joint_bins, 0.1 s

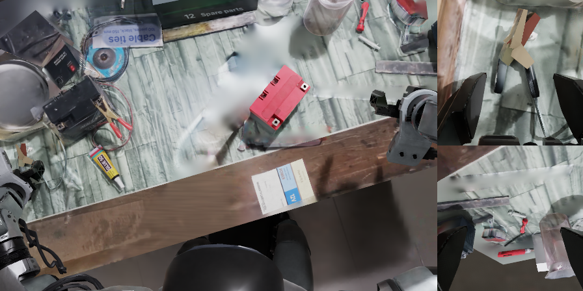R joints -90 -80 68 24 -50 -64 34, 337 -268 173, 37 -2 -93, 17 98 5, 81. L joints -2 65 21 27 -58 49 -9, 203 455 27, 49 23 -84, 45 -89 2, 60. Camera 159 1 864, 13 6 -99, 4 -100 -5

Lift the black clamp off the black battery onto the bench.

128 128 128 128 128 128 128 254 124 128 124 133 131 125 125 181
